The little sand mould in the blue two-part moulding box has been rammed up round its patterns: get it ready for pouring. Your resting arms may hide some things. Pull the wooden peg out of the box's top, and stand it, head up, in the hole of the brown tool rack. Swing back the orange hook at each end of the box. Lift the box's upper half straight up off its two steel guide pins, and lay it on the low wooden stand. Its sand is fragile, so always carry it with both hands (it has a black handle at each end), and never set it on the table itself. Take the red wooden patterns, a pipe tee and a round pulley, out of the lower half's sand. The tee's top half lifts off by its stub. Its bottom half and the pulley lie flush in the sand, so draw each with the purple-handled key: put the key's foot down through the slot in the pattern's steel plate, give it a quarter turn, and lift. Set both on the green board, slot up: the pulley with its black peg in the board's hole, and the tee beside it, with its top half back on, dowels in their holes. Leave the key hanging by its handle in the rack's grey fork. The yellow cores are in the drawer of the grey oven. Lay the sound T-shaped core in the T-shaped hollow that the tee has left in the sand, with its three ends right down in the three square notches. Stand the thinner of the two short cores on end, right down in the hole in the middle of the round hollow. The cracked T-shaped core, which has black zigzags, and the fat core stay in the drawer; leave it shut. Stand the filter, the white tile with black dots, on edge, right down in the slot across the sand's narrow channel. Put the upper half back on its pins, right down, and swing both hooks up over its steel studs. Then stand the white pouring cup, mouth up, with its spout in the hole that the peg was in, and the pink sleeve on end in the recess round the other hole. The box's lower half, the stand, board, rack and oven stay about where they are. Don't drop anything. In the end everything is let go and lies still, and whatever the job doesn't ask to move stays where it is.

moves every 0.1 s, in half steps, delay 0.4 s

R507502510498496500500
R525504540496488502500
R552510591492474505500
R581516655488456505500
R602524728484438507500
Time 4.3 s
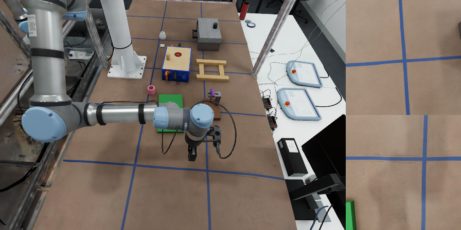C555 R523700342495600507497507400088 L552689733512599497486499401088

R584522697486446505500
R586528757486434505500
R559522696490450505500
R554530769488436505500
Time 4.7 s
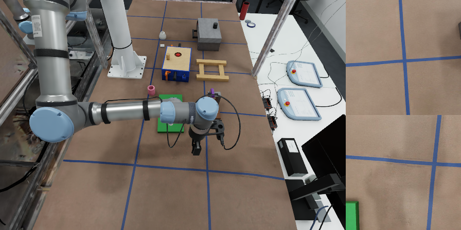C555 R530702354493600502509503400088 L552689733512599497486499401088

R536524710492450503500
R526530793492434503500
R514524732494448502500
R493528813496432502500
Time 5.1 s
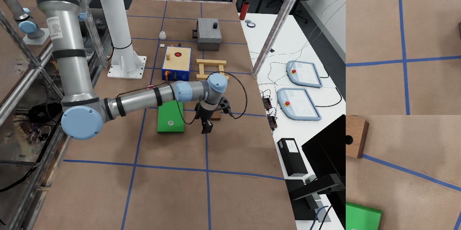C555 R539705381491599495533498406088 L552689733512599497486499401088

R489520745498446502500
R458520826500430500500
R459514753500446500500
R422510824504432500500
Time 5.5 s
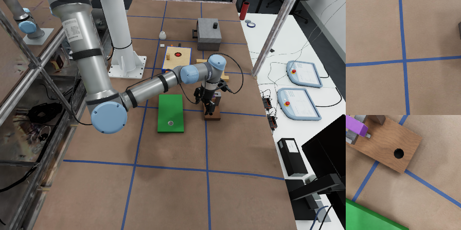C555 R542709412491599490555496417088 L552689733512599497486499401088

R433504749504448500500
R393496810508436499500
R412494735506452500500
R373482783510442499500
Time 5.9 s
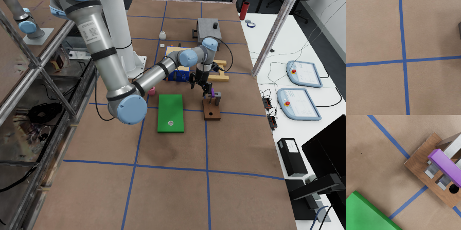C555 R538711447494599487574496433088 L552689733512599497486499401088

R398484713508456499500
R363472750512448499500
R392476688510462499500
R366464710514456499500
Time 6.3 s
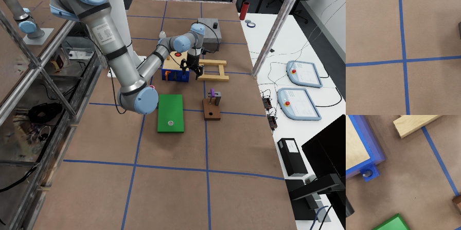C555 R527711479497599489588497453088 L552689733512599497486499401088

R356454708514456499500
R383462664512466499500
R388460650512468499500
R411466610510476499500
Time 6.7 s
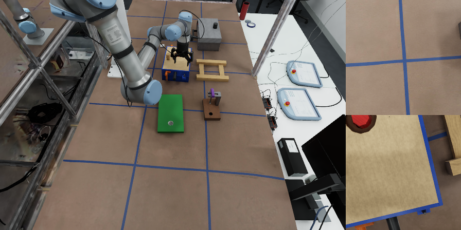C555 R513709506499600492595499470088 L552689733512599497486499401088

R439474576508484499500
R461482547504490500500
R480490525502494500500
R491494513
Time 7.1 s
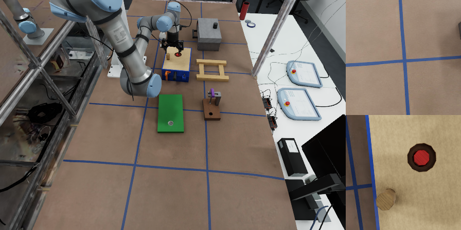C555 R498704527500600497599500485088 L552689733512599497486499401088

R495496508
R498496504
R498498502
R500498502
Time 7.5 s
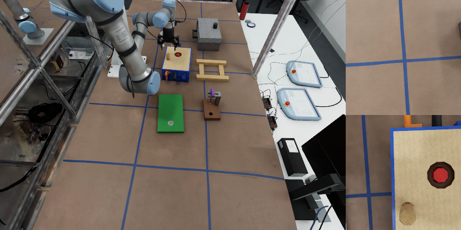C555 R494703532500600499599500489088 L552689733512599497486499401088

hold
hold
hold
hold
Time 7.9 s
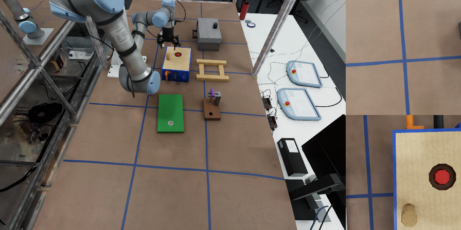C555 R493702533500600499599500490088 L552689733512599497486499401088

R500512502500500500463
R498524504500500500463
R496532506500500500463
R496542506
R496548506500500500475
R496548506500500500489
R496550502
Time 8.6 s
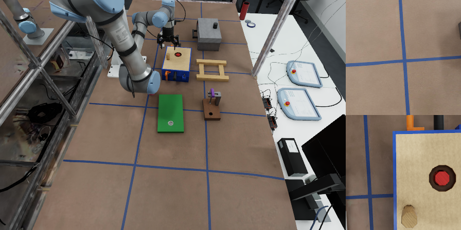C555 R493703533500600500599500490076 L552689733512599497486499401088

R498552500
R498550498
R498542498
R498534498
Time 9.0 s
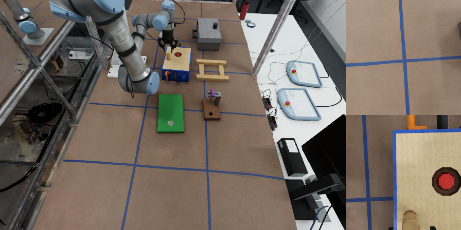C555 R493708534500600500599500490051 L552689733512599497486499401088

R500528498
R500524496
R500518496
R500514496
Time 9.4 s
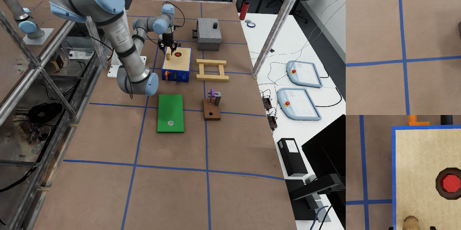C555 R493713535500600500600500490050 L552689733512599497486499401088

R500510496500502500460
R500506496500502500460
R500504498500500500460
hold
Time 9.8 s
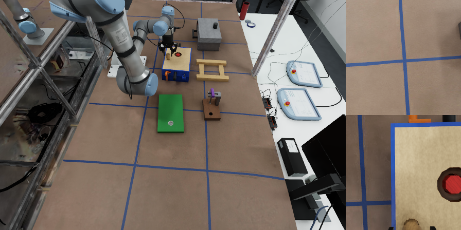C555 R493716535500600500600500490050 L552689733512599497486499401088

R498502500498500500462
R498500500498500500473
R498500500498500500473
R500500500498500500473
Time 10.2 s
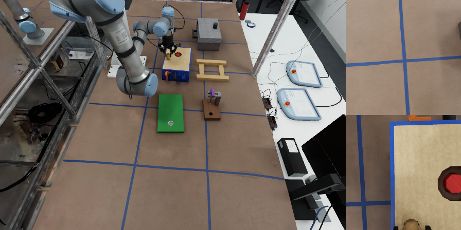C555 R493716534500600500599500489028 L552689733512599497486499401088

hold
hold
hold
hold
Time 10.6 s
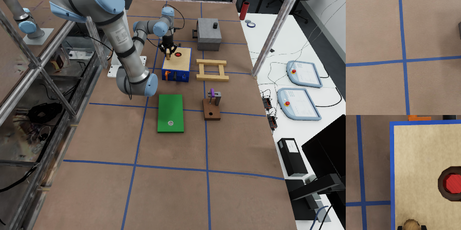C555 R493716534500600500599500490028 L552689733512599497486499401088

R500492498
R498484498
R498472498
R500460500
R500450504
R502446504
R502444504
R502444504
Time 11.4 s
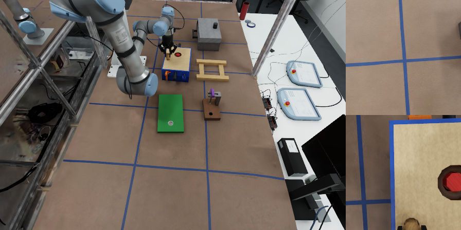C555 R493715534500600499599500489028 L552689733512599497486499401088

R502454504
R502454504
R502452502
R502448502
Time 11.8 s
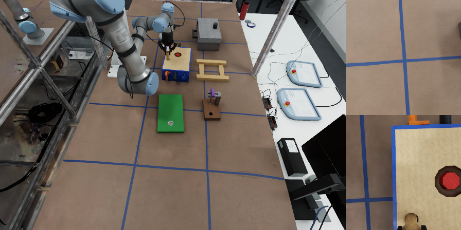C555 R493710534500600499599500489028 L552689733512599497486499401088

R502446502
R502444502
R500444504
R500452504
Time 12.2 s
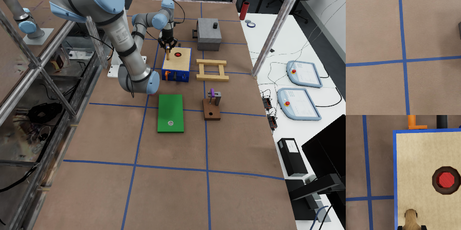C555 R493705534500600499599500489027 L552689733512599497486499401088

R500464504
R502476504
R502484502
R502488502
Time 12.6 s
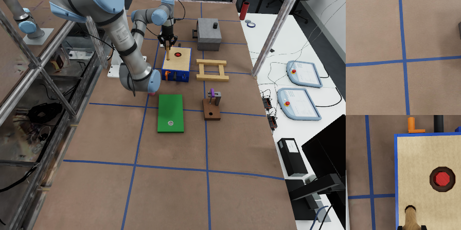C555 R493699534500600499599500489027 L552689733512599497486499401088

R502492502
R500494502
hold
hold
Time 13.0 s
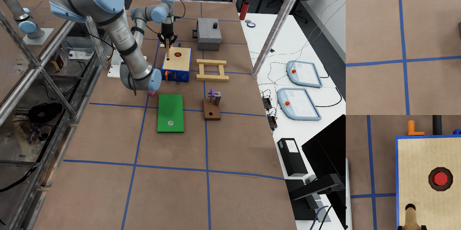C555 R493697534500600499599500489027 L552689733512599497486499401088

hold
hold
hold
hold
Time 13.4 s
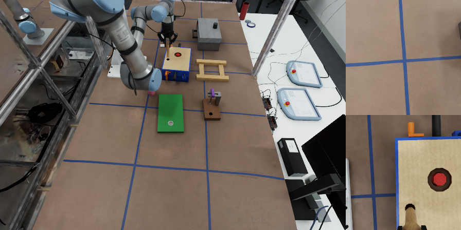C555 R493696534500600499599500490027 L552689733512599497486499401088

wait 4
R530506464498504498490
R601508371487512491490
R687500241475524482490
R674496258477522482490
R633492305481516485490
R656474229475524484490
R618476286481518487490
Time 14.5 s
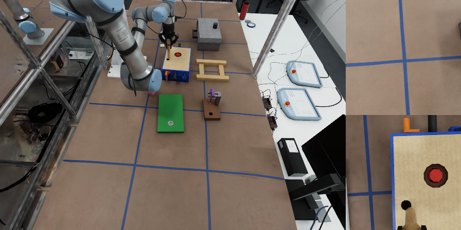C555 R500697526502600496599497487027 L552689733512599497486499401088

R645454185473528484490
R607460250479524487490
R577466310485518491490
R571454281483522489490
